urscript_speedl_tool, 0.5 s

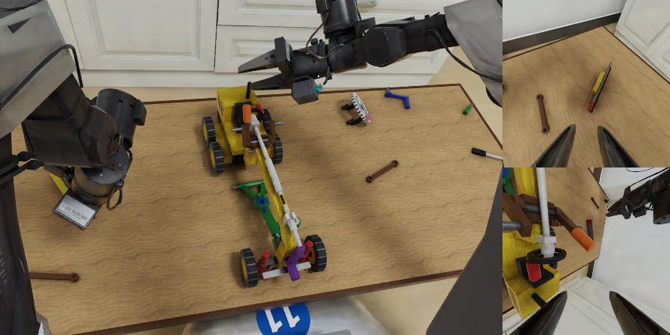R 58 491 541, -88 48 8, -48 -85 -23, 52. L -193 578 323, -35 91 23, 39 -8 92, 28. Camera 992, 10 81 57, 99 -12 0

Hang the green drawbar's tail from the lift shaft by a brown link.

speedl(in_tool([0.000, 0.000, 0.000, 0.00, 0.00, 0.00]), a=5) # right
rq_move(115) # right
speedl(in_tool([0.002, -0.108, 0.068, 0.22, -0.17, -0.41]), a=5) # left
rq_move(176) # left
